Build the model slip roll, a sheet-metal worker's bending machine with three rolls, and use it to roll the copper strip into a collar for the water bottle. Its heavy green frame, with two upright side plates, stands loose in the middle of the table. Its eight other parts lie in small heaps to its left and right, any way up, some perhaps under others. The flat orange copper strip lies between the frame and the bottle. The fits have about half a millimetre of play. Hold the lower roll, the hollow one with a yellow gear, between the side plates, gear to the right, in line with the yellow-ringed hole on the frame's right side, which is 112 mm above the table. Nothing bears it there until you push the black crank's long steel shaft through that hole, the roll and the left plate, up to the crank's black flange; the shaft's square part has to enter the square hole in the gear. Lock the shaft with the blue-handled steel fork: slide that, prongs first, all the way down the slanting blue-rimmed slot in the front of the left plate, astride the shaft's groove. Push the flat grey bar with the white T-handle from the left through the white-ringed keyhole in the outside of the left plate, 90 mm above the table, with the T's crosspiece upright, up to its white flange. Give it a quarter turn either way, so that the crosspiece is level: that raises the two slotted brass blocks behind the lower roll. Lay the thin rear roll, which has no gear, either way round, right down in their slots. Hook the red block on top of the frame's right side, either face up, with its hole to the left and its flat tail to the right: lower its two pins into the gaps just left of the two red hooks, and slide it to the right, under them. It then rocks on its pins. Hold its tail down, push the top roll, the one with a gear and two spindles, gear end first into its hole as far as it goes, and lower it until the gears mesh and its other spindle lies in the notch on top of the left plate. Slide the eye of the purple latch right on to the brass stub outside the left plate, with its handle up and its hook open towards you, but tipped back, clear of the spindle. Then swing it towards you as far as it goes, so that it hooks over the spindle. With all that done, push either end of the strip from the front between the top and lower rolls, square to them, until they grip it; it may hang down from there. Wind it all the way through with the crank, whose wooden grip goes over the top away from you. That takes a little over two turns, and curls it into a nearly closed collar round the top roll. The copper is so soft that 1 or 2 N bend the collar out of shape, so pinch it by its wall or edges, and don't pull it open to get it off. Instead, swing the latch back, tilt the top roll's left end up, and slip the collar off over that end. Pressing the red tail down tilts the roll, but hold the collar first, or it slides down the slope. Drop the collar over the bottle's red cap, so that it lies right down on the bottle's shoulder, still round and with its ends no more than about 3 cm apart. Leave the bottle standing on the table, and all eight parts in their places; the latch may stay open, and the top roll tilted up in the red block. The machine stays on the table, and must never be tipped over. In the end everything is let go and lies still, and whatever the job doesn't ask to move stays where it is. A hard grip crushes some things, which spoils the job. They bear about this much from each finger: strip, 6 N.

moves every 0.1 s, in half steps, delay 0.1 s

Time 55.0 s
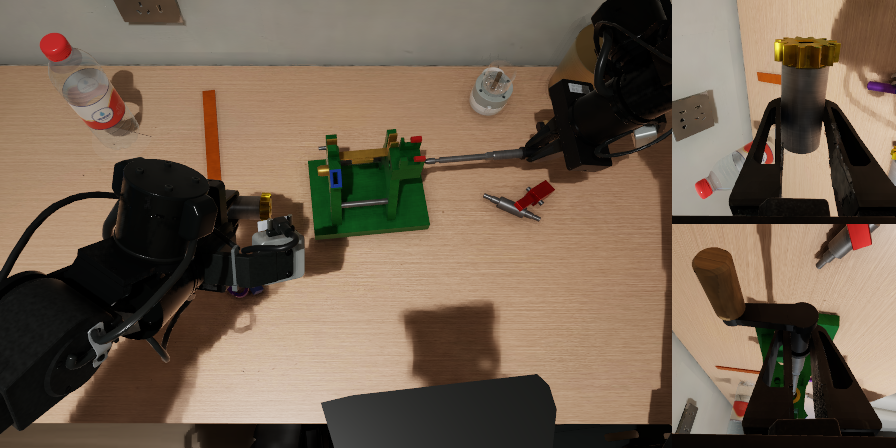C568 R566641330463592509510513401012 L478621305520568571497573432025

R497498506 L560492518524502497490
R498498504 L563500531528496499490
R500498504 L550504523520498500490
R500498504 L552514524518500502490
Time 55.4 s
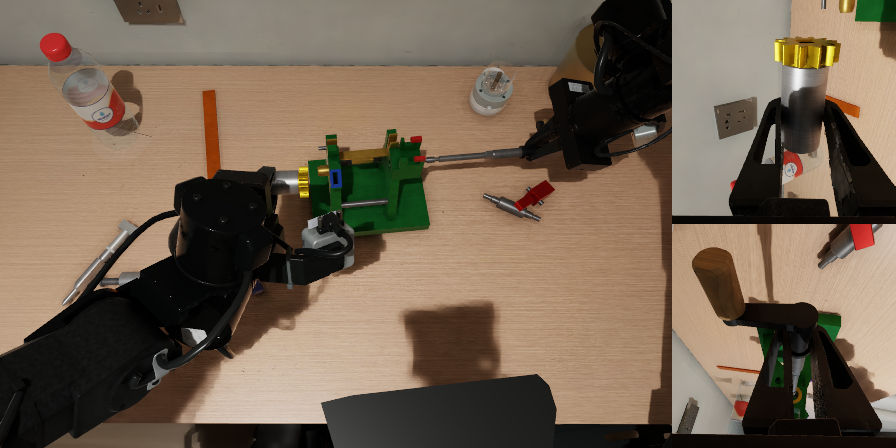C568 R566641330462592509509514401012 L488618310519552583501585447025

L553512534524496501490
L564516541526496499490
L566526541524498501490
L564532543524498503490
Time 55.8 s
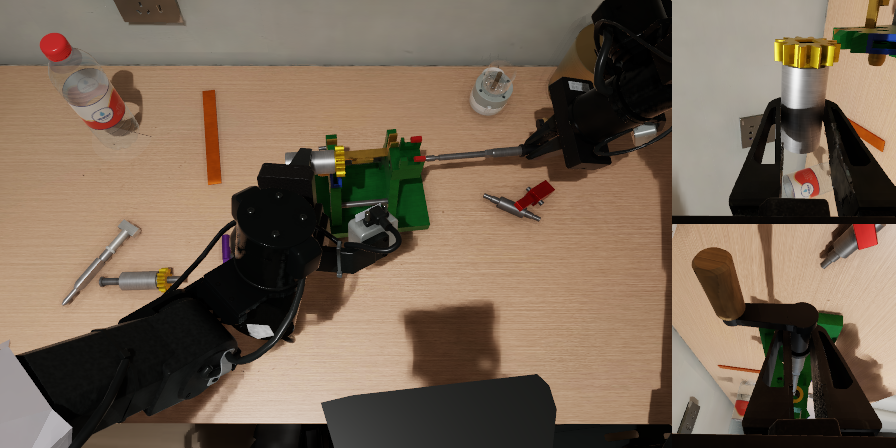C568 R566641331462592510509514401012 L498618316516536592503593463025

L558532542522498502490
L545530533514498501490
L535528528512498501490
L530522523512496501490
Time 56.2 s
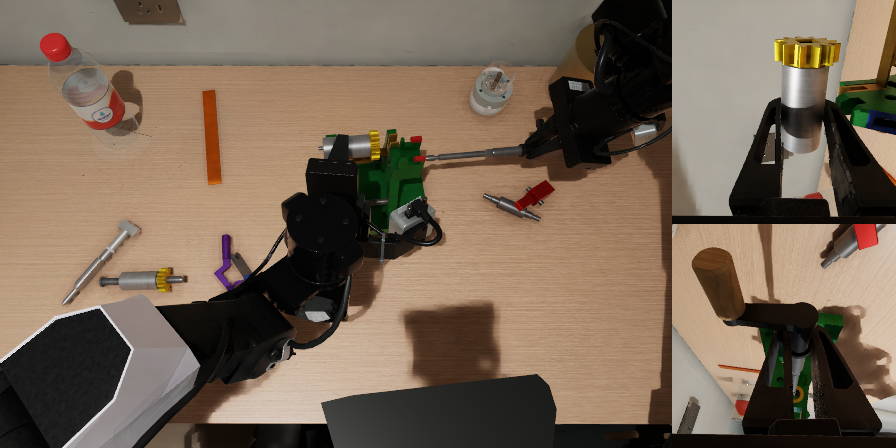C568 R566641331462592510509514401012 L508623324514522596503597477025

L526522519510496501490
L523518514508500501490
L513516509
L505514507
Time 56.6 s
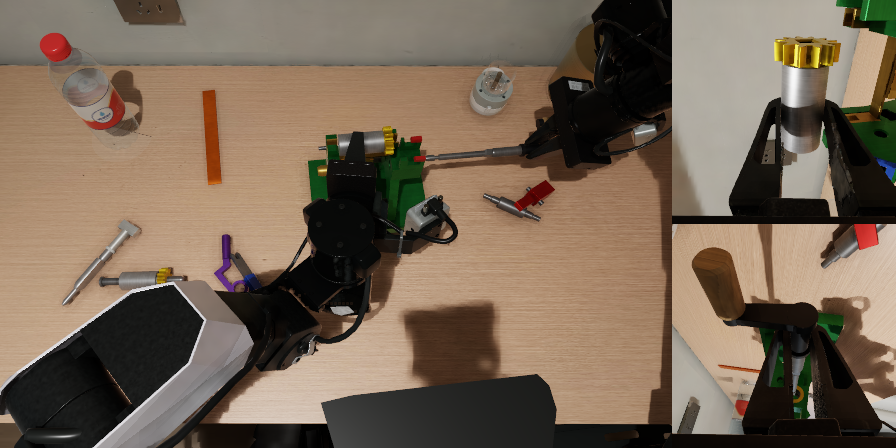C568 R566641331462592510509514401012 L511626326512518598503598482025

L502512504
L500512504
L500512504502500500490
L500508504
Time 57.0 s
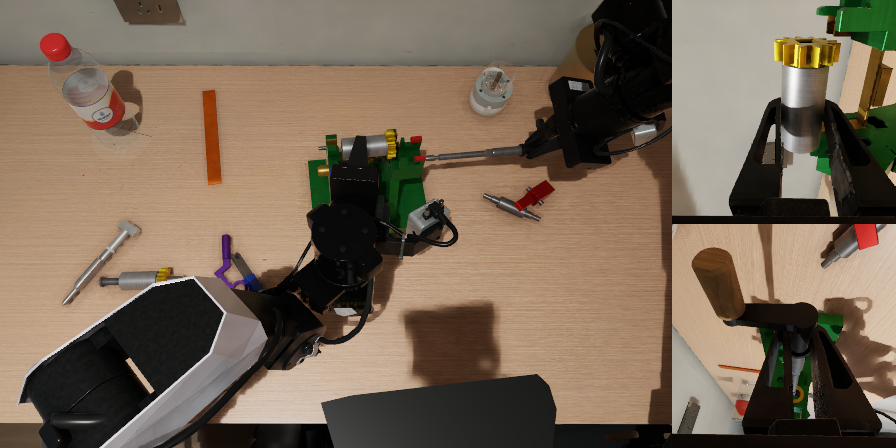C568 R566641331462592510509514401012 L512629327512517598503598483025

L500502504
L498498504
L498494504
L498492504
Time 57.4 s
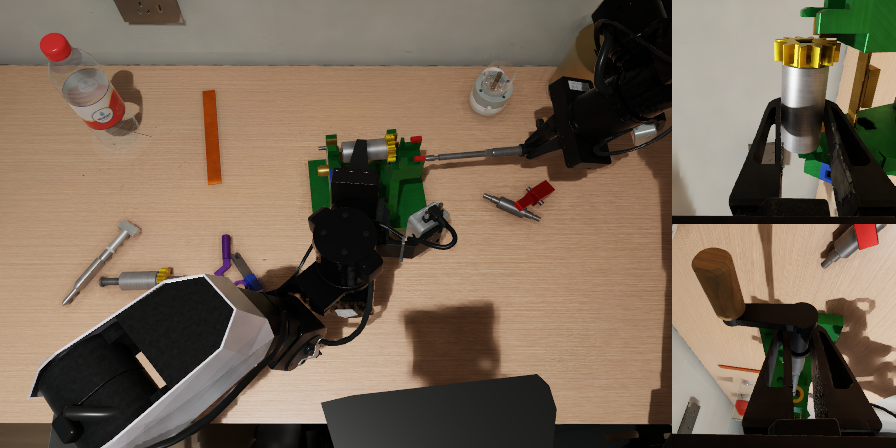C568 R566641331462592510509514401012 L512631327512517598502598483025

L498492504
L498494502
L500494502
L500494500
L500494500
L500496500
hold
R494500497 L496498498
R489500493498500498490 L490498495
R487498493 L490500495
R483498494 L490498495
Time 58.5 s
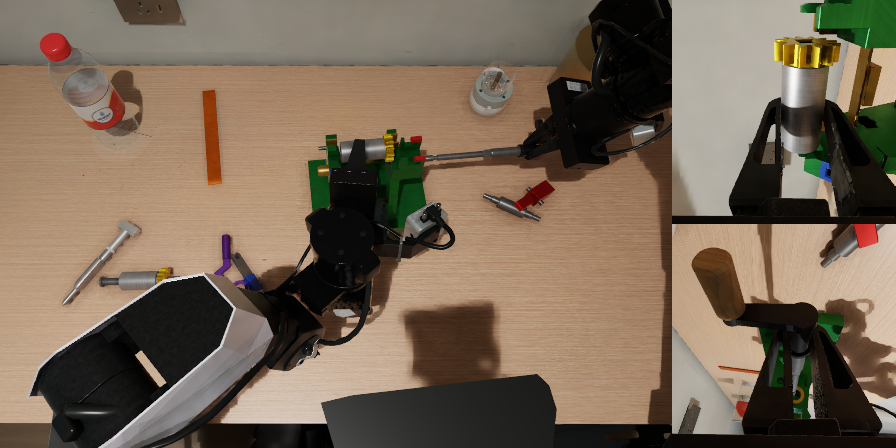C568 R565641330463592510509514401012 L511632327512517598502598483025

R484498496 L490496495
R484500496 L490496495
R484500496 L492498497
R484500498 L492502499
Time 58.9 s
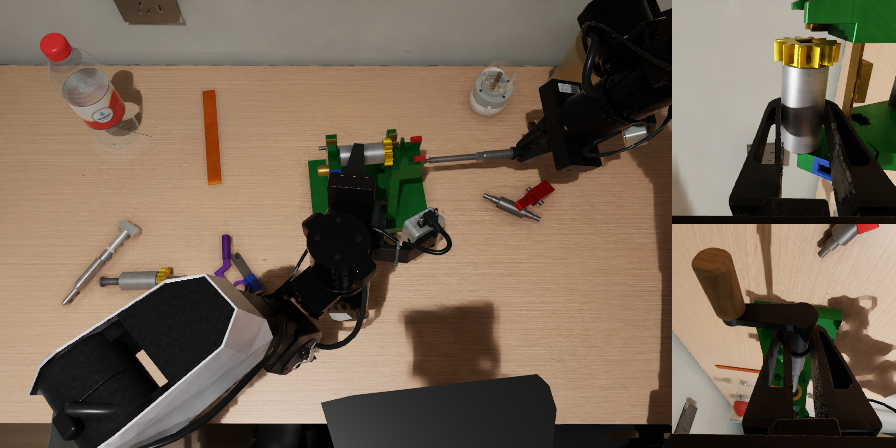C568 R563641329463593509509513401012 L511632326514517598502598483025

R486500499 L492504499
R484500500 L492508499
R482500500 L494514501
R484500498 L494514501
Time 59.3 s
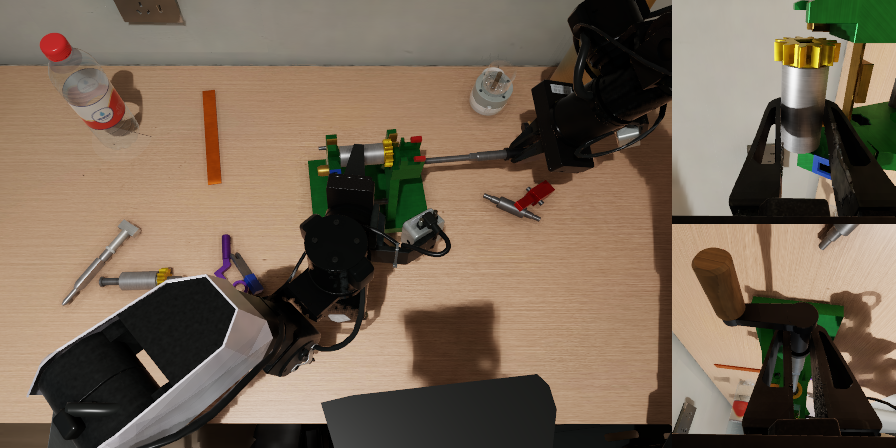C568 R561641329463593509509513401012 L511632326514516598503599484025

R484500498 L494520501
R484500498 L496526500
R484500498 L496528500
R490500499 L498532500
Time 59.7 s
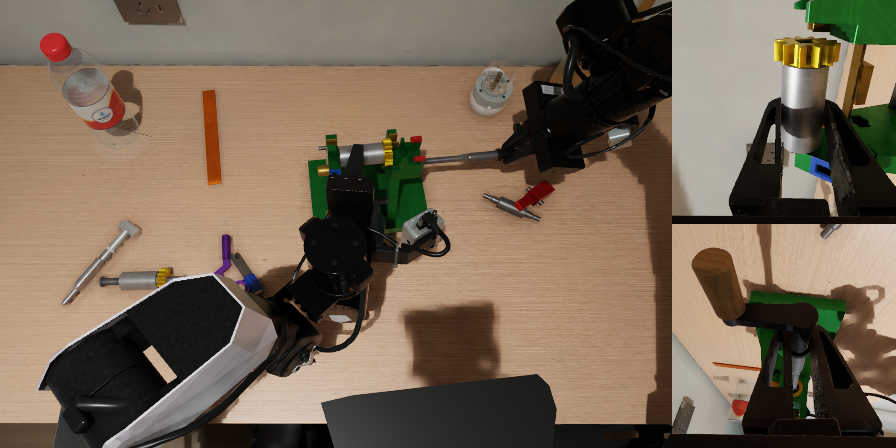C568 R558641329463593509509513401012 L511633326514515598504599485025

R496500500 L498530500
L500528500
L500528500
L502528498
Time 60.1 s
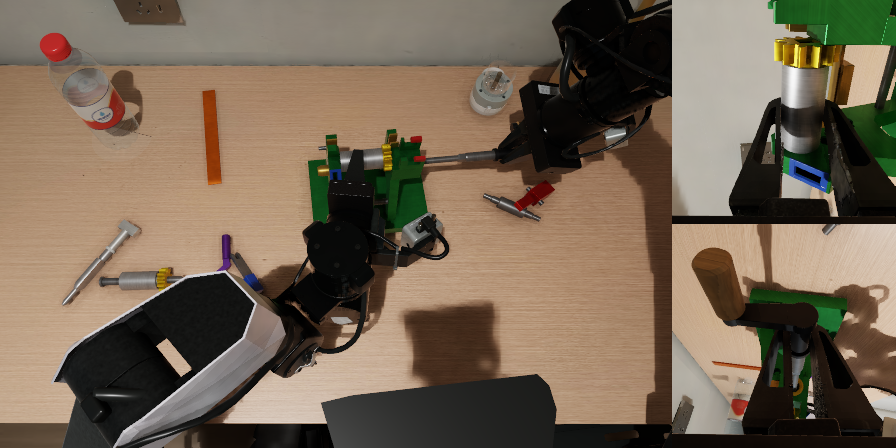C568 R558641329463593509509513401012 L511636326513515598504599484025

L502526498
L500520498
L500514498
L500512498
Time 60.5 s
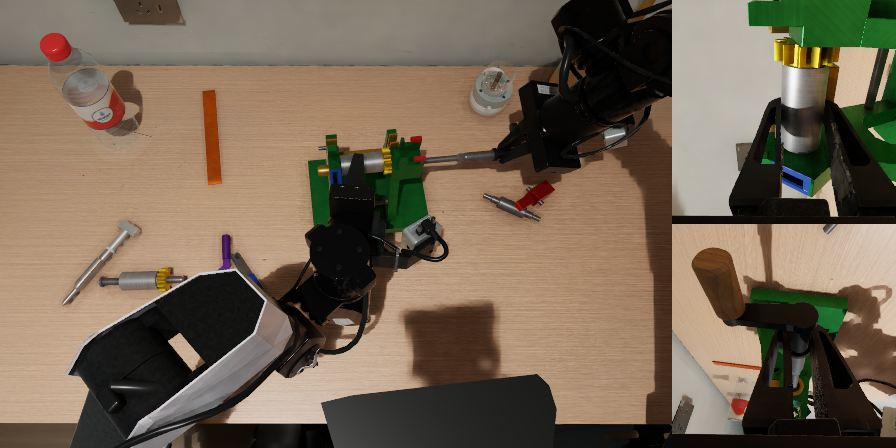C568 R557641329463592509509514401012 L511638326513516598504599484025

L500510498
L500510498
L500508498
L500504500
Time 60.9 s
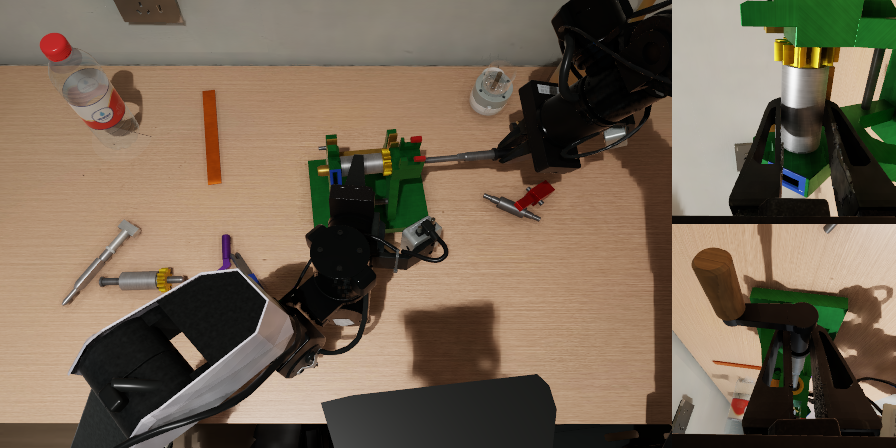C568 R557641329463592509509514401012 L511639326513516598503599484025

hold
hold
hold
R494500499 L498504500
R488502499 L496506502
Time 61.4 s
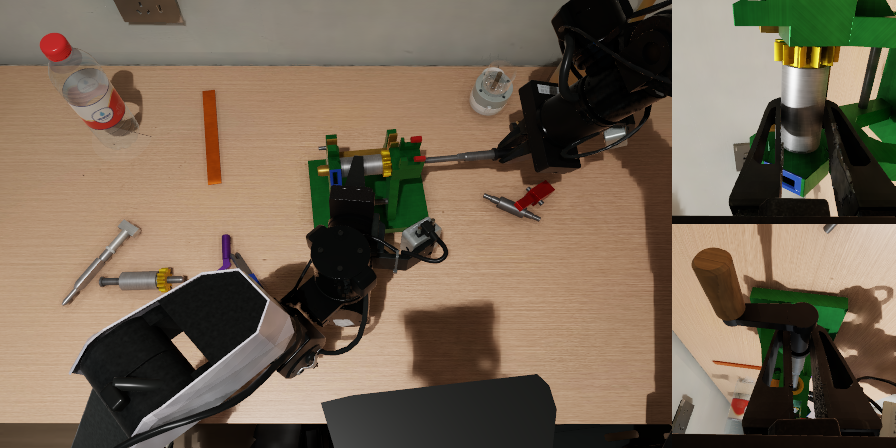C568 R557641329463592509509514401012 L511639326512516598503599483025

R488502497 L496504504500500502490
R488502497 L498502504
R490502499
R488500499
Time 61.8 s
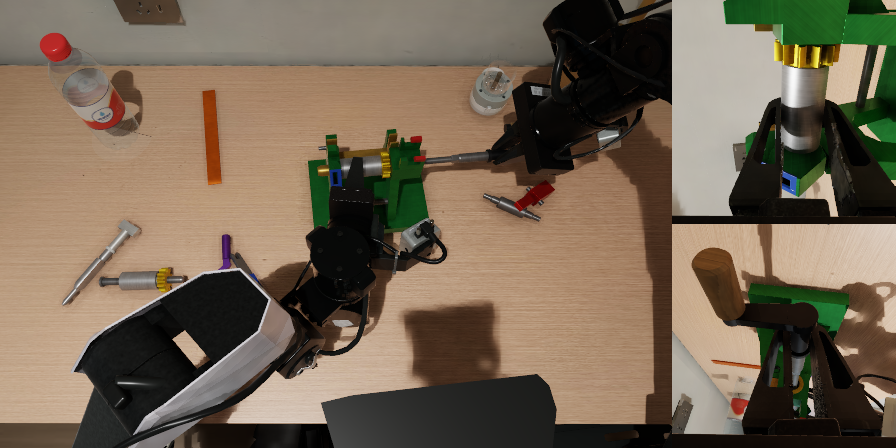C568 R555641329463592509509514401012 L511640326512517598502599483025

R488502499
R486502501
R484502500
R486502499
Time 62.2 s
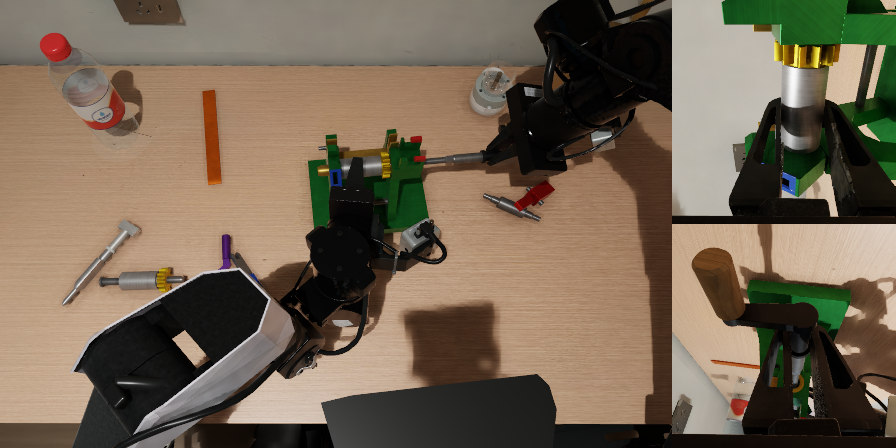C568 R553641328464593510509514401012 L511640326512517598502599483025

R486502499
R484502498
R484500498
R484500496
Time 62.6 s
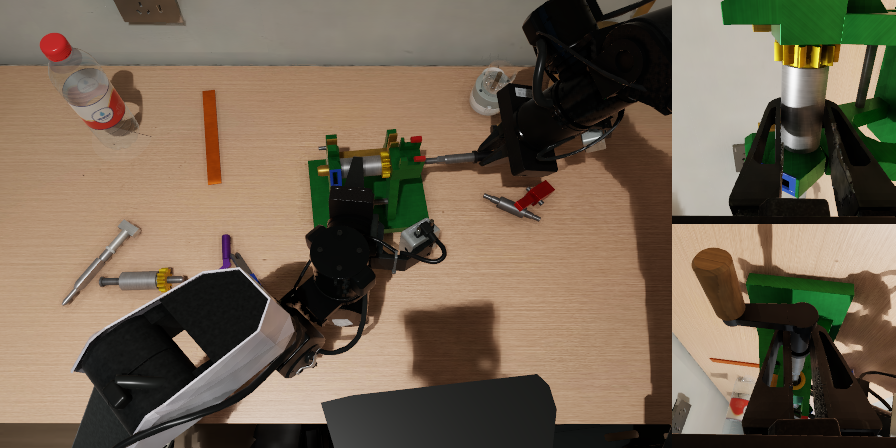C568 R550641328464593510509514401012 L511640326513517598502599483025

R486502499
R486502499
R484502496
R484502496
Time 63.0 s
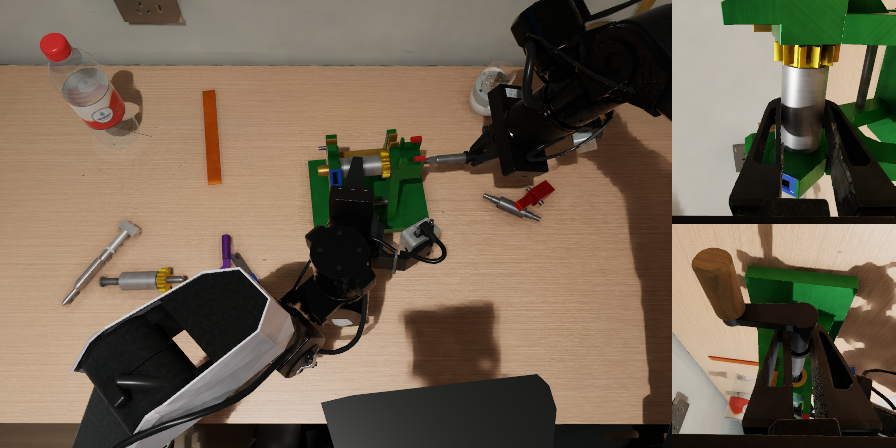C568 R548641328464593510509514401012 L511640326513517598502599483025

R484500496
R484502498
R484502498
R486502497
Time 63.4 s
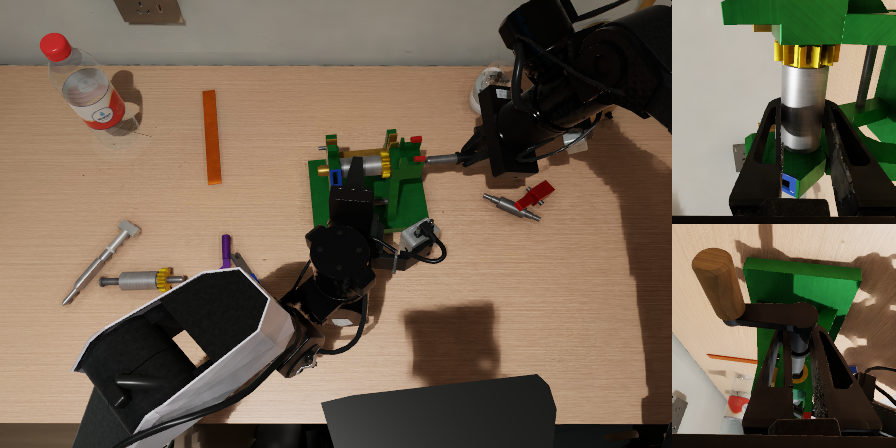C568 R545641328463593510509514401012 L511640326513517598502599483025

R486502497
R484502496
R484502496
R484502496
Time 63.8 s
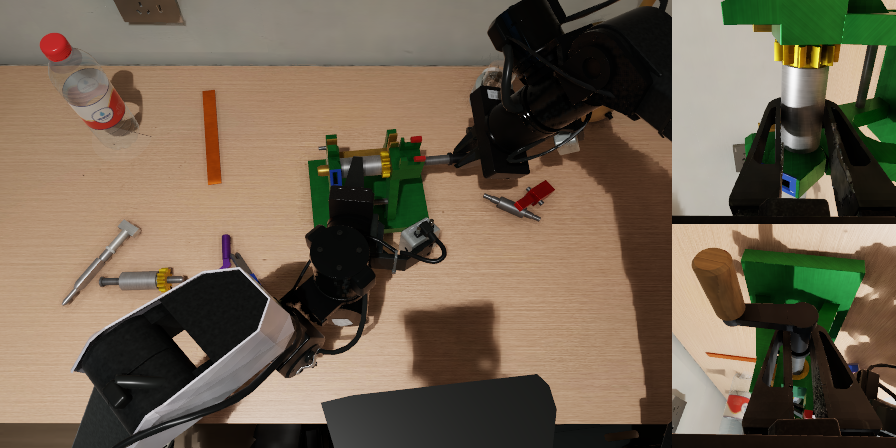C568 R542641328463593510509514401012 L511640326513517598502599483025

R484502496
R482500498
R478500498
R474500497
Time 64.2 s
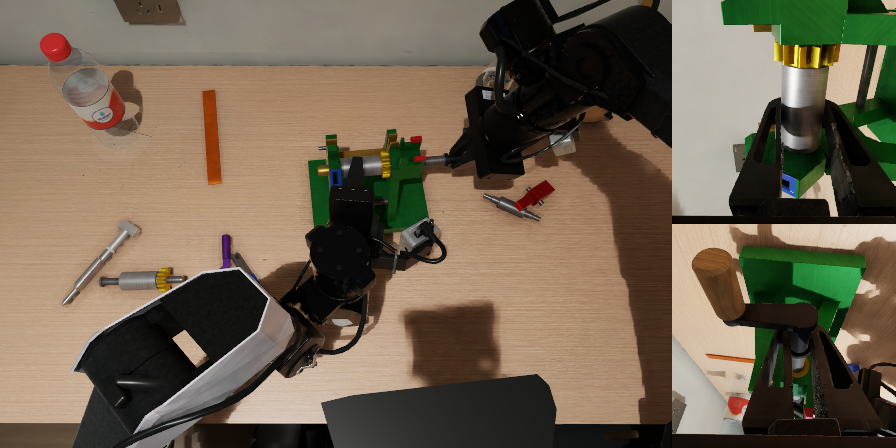C568 R541641327465593510508514401012 L511640326513517598502599483025

R478500498
R474500497
R470500497
R478500498
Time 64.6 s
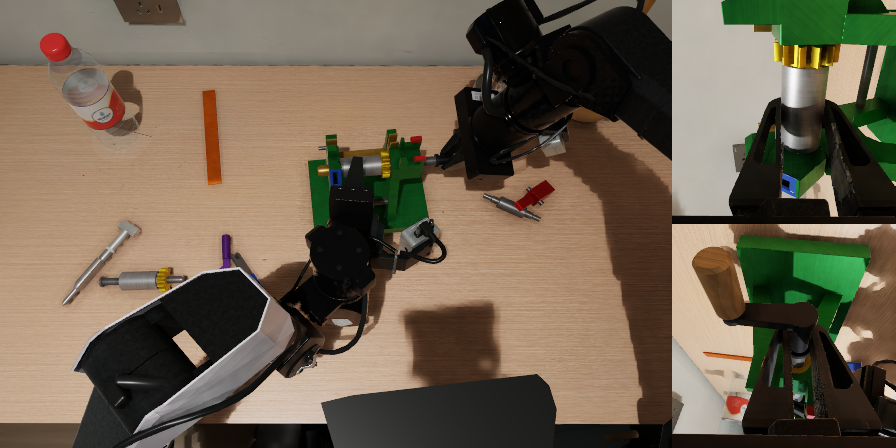C568 R539641327465593510508514401012 L511640326513517598502599483025

R472498497 L500500500500500500514
R468498497500496504490 L500500500500500500510
R464500496499496506490 L500500500500500500508
R482500496 L506502497
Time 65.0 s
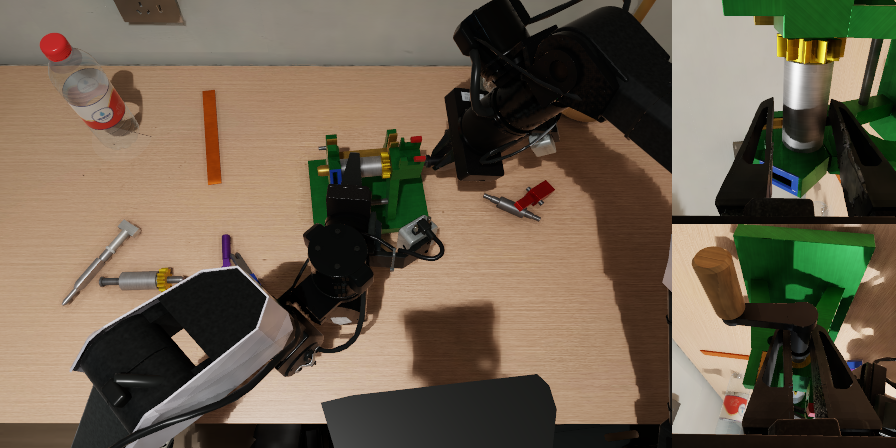C568 R535641327465593510509514401012 L510640327511516598502599483034

R494500497 L506502497
R496500500 L504502496
R496500500 L504502496
R496500500 L504502496
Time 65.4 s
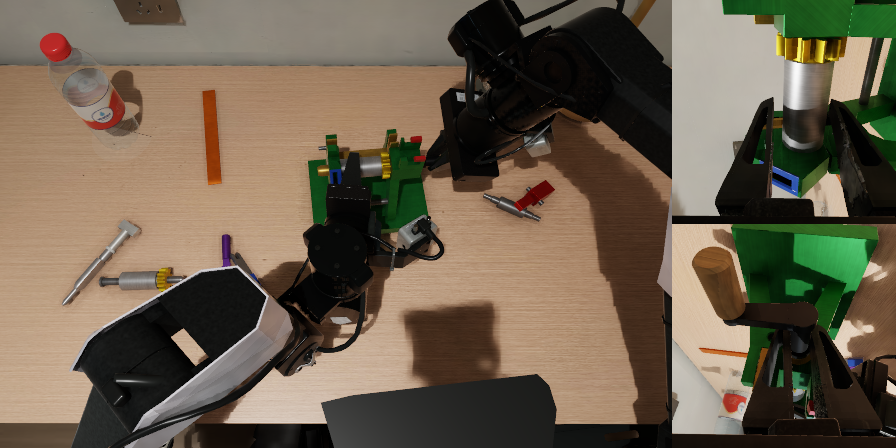C568 R534641327464593509509514401012 L510640327511516598502599483034

R496500500
R496500498
hold
hold
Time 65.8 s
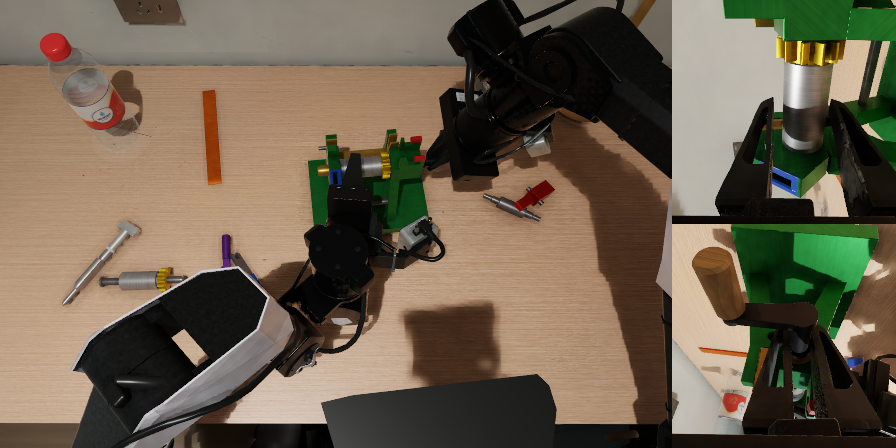C568 R534641327464593509509513401012 L510640326512516598502599483034

hold
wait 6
L498496480
L494494457
R494498499500498502490 L488484440
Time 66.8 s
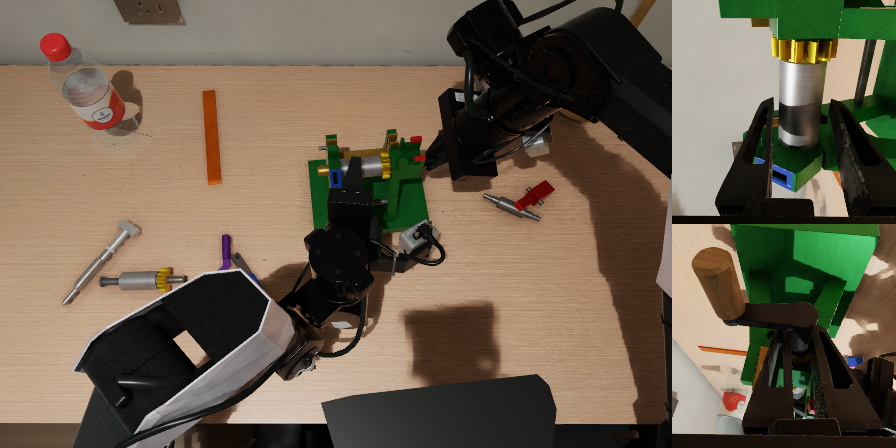C568 R534641327463593509509513401012 L510641324512517598502599483034

R490496499500498504490 L483474434
R492498499 L473466447499496492505
R494498497 L466464460496490485505
R494498497 L460472476490482479508
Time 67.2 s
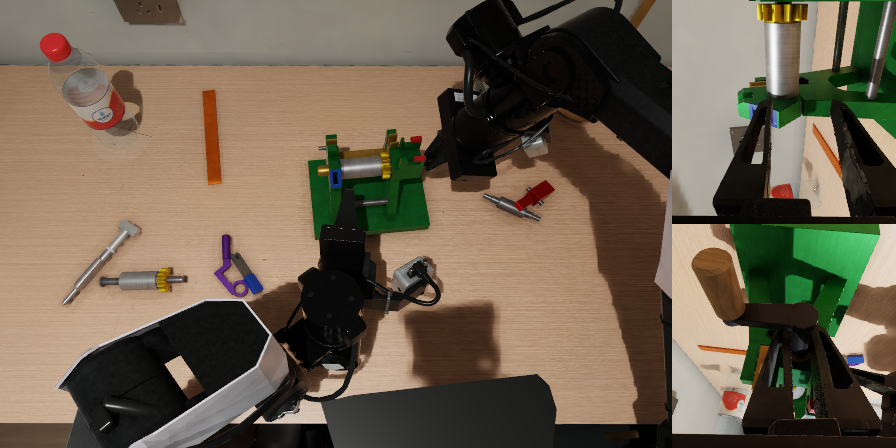C568 R533641327463593509509513401012 L507641313511520597502598480037

R494498499 L461480484489476475506
R494498499 L463486492487474472508
R494498499 L464490494487474472505
R494498499 L464488498487474472507
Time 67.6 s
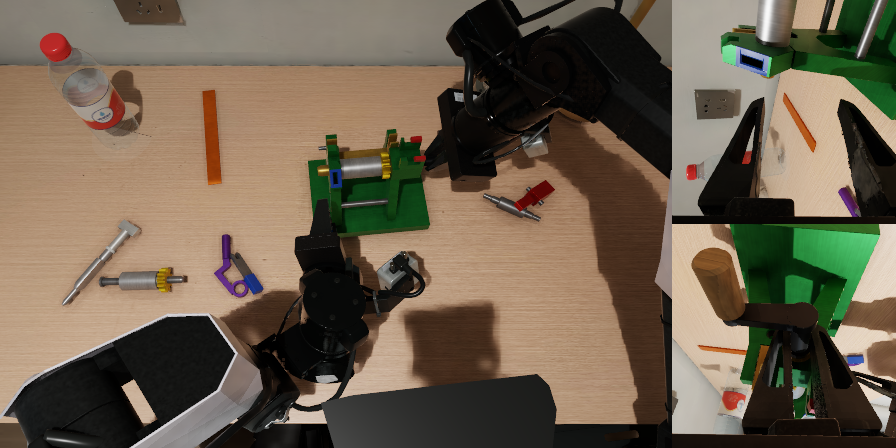C568 R533641327463593509509513401012 L501642310499530595521593471046

R494498497 L464488500487474474505
R494498497 L464486502487472474507
R494498499 L464486502487472474505
R494498499 L463488504489474475500
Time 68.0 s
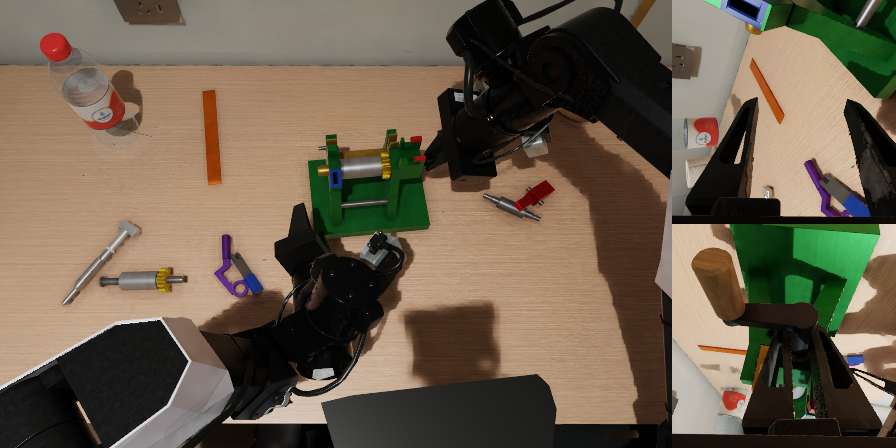C568 R533641327463593509509513401012 L495645309489543590542584465054

R494498497 L463490504489474475500
R494498497 L462492502487474474500
R494498499 L464492502485472474500
R494498499 L462492502485472474500
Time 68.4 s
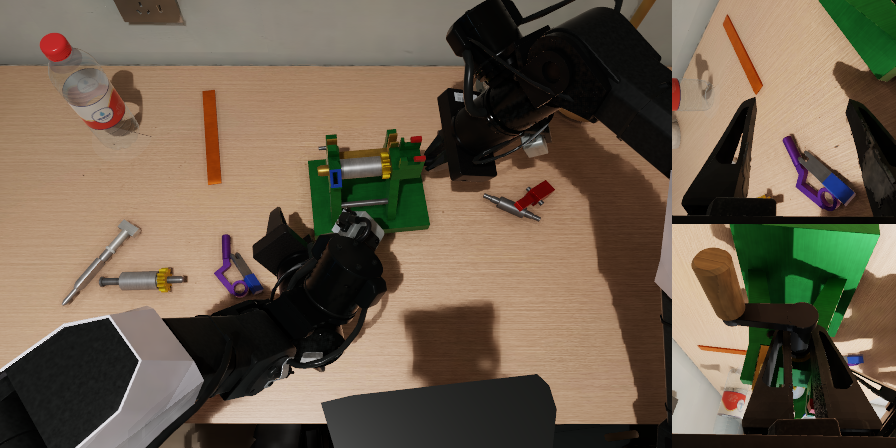C568 R533641327463593509509513401012 L489647308482555581561571465056

R494498499 L464494502485472474500
R494498499 L462496502485472472500
R494498497 L464496502485472472500
R494498499 L462496502487472474500
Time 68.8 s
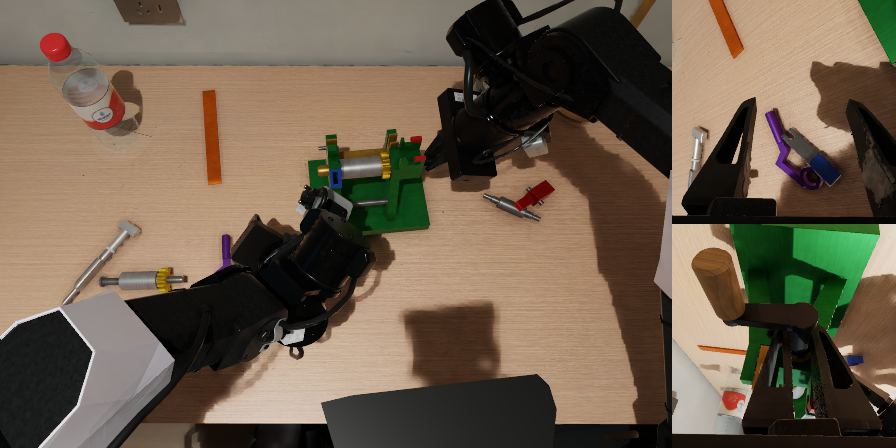C568 R533641327463593509509513401012 L483650307480569569578554469056

R494498499 L461496504487472474500
R494498499 L462496502485472474500
R494498497 L462496502485472474500
R494498497 L462496502487470474500
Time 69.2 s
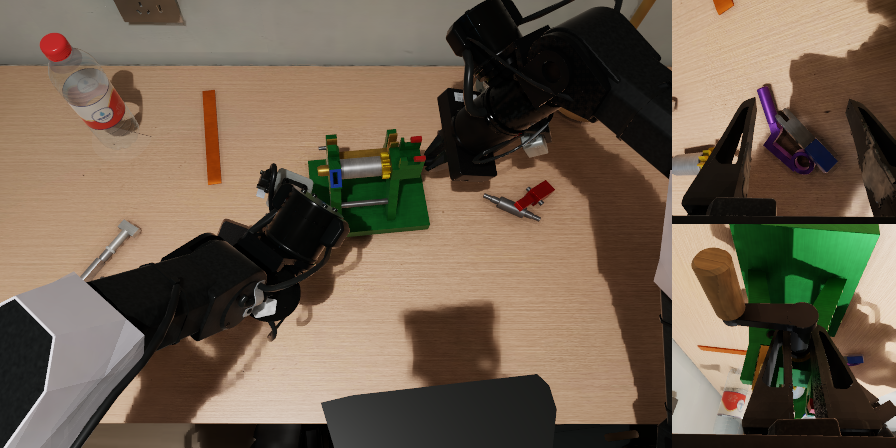C568 R533641327463593509509513401012 L477653306482582554592534480056

R494498499 L459498504487470474500
R494498499 L461498504487472474500
R494498499 L463496504488474477500
R494498497 L472492503494480483500
